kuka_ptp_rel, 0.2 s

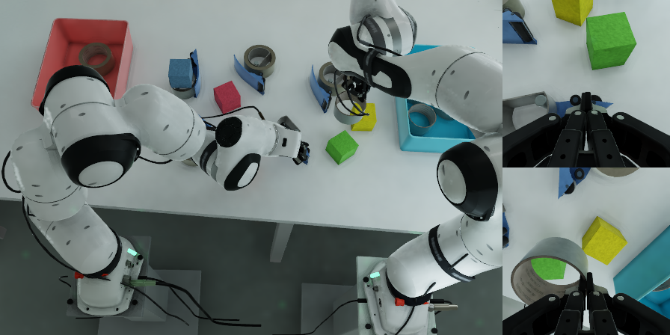R joints 30 -4 -10 -124 -7 109 -12, 441 -262 162, -18 -16 -97, 60 -80 2, 4. L joints -44 11 -23 -144 -22 197 23, 324 -117 73, 33 -57 -75, -87 -50 -1, 0. Camera -246 -4 1195, 40 2 -92, 8 -100 1

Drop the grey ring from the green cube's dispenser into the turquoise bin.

R: PTP_REL {A1 -0.98, A2 -0.98, A3 -1.04, A4 -0.80, A5 -1.09, A6 0.20, A7 -2.77}
R: GRIP(0.0)
